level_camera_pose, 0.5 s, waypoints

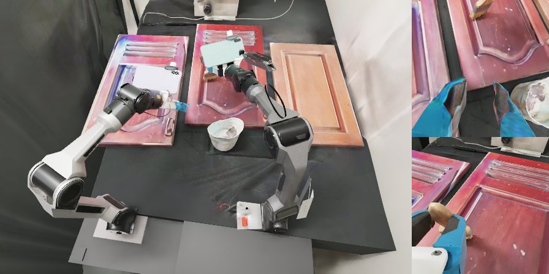R 29 715 747, -25 50 83, 96 0 29, 25. L -92 714 534, 33 77 54, 93 -19 -31, 29. Camera 883, -1 88 48, 100 1 0
R507679437475550583596500529025 L477678384533577554593481469029

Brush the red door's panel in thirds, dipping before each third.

R509681442476551583596499528000 L477678384533577554593481469030
